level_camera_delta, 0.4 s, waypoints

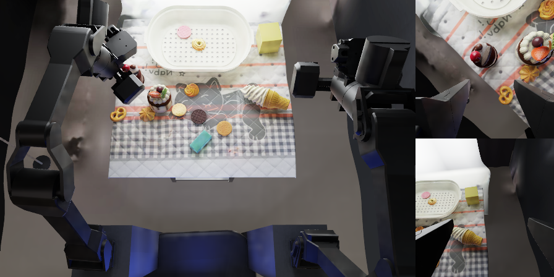R 255 573 332, 2 64 77, 100 0 -2, 86. L -217 721 400, 5 95 29, 69 18 -70, 54. Camera 862, 1 95 31, 100 -1 0

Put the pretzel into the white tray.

R500500500500500500500 L475585457472510508501
